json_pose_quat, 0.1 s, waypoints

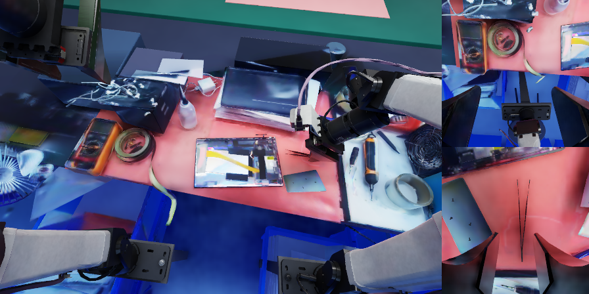R 308 -218 47, 3 46 -89, 100 -9 -1, 42. L 273 270 313, 47 -1 -88, -3 -100 0, 87. Camera 34 7 542, 47 5 -88, 10 -99 -1
{"right": {"position": [0.308, -0.218, 0.047], "rotation": [0.165, -0.719, -0.653, -0.172], "gripper": 0.042}, "left": {"position": [0.273, 0.270, 0.313], "rotation": [0.002, 0.971, -0.016, 0.240], "gripper": 0.087}}

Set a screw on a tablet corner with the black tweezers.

{"right": {"position": [0.323, -0.216, 0.051], "rotation": [0.171, -0.714, -0.652, -0.191]}}
